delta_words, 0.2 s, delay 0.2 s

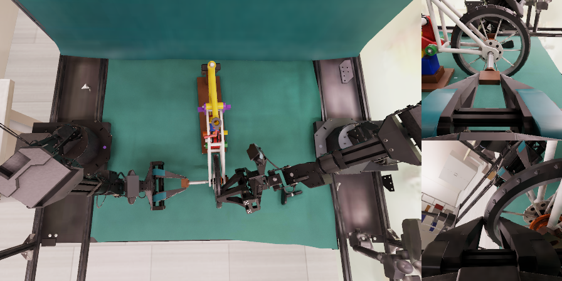R 39 648 -18, -95 18 -27, -2 79 61, 17. L -78 707 20, 100 -2 7, 7 1 -100, 27. Camera 793, 2 97 22, 100 -2 0

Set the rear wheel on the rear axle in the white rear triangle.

R tipaway 0 close 17 L right 10 tipaway 0 close 27
